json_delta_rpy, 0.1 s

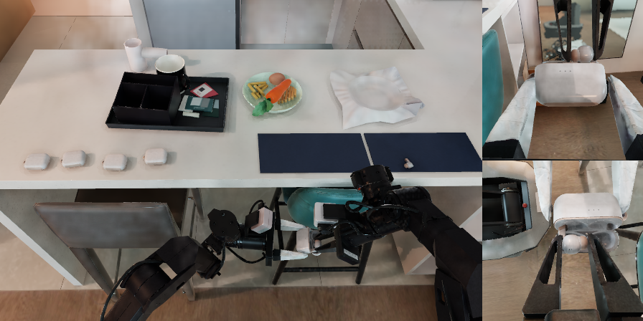R 323 -167 54, 3 59 -80, 100 -7 -1, 23. L 339 -132 35, -7 -100 7, -100 7 1, 60. Camera 1 2 749, 62 1 -79, 4 -100 1

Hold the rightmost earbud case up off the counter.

{"right": {"position": {"x": 1.3, "y": 1.9, "z": -0.8}, "grip": 0.00}, "left": {"rotation": {"roll": 0.0, "pitch": 0.0, "yaw": 0.2}, "grip": 0.19}}
